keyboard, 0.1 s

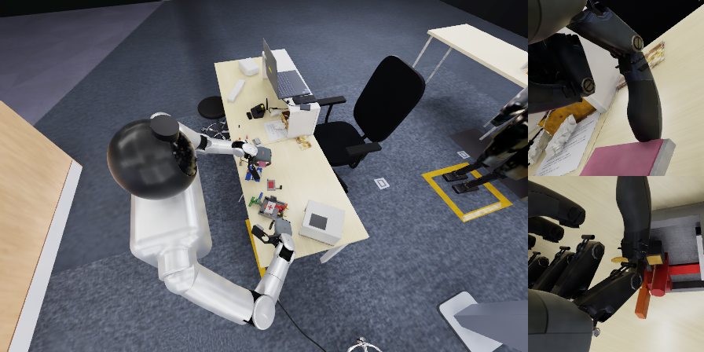R 34 1010 334, -34 94 2, 6 0 100, 33, tips 22 90 50, 6 149 132, -22 87 78, -43 102 82, -63 120 75. L -4 988 741, -1 97 26, -100 0 -4, 40, tips 20 -58 59, 15 -142 139, -18 -101 59, -38 -117 63, -56 -130 67. Camera 1081, 0 83 56, 100 0 0

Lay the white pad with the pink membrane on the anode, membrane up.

R> z7 L> d1 s5 x40
